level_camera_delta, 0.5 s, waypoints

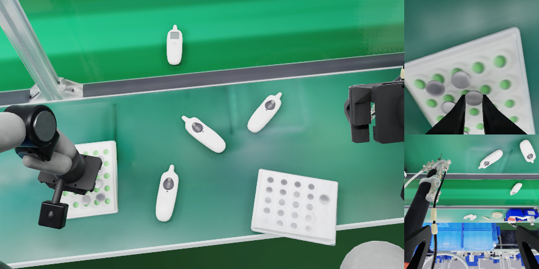R 237 498 292, -7 83 56, -99 0 -12, 89. L -242 834 303, -1 100 -1, -98 -1 19, 18. Camera 860, 0 89 45, 100 0 0

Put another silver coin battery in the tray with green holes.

R500500500500500500499 L504499508501501498497
